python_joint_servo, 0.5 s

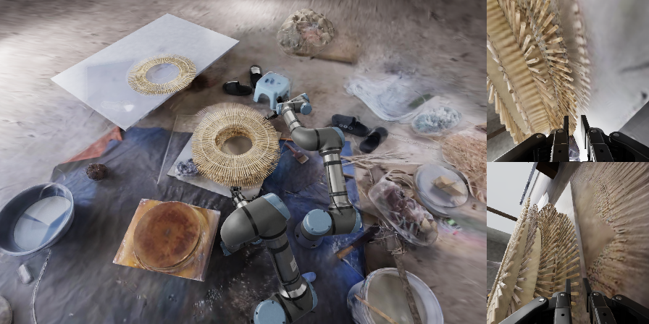R joints -140 -158 -40 -93 155 -48, 606 -788 57, 60 69 -40, 8 -55 -83, 18. L joints -118 -133 -129 56 87 113, 482 -202 62, 77 -47 -43, -15 53 -84, 18. Camera 73 271 1284, 31 -46 -83, -83 -55 -1
right.servo_j([-2.448, -2.755, -0.704, -1.617, 2.703, -0.843])
right.gripper.move(0.018)
left.servo_j([-2.066, -2.316, -2.256, 0.984, 1.521, 1.969])
left.gripper.move(0.018)

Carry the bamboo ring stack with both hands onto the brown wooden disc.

right.servo_j([-2.417, -2.741, -0.777, -1.496, 2.713, -0.773])
right.gripper.move(0.019)
left.servo_j([-2.071, -2.360, -2.181, 0.954, 1.526, 1.967])
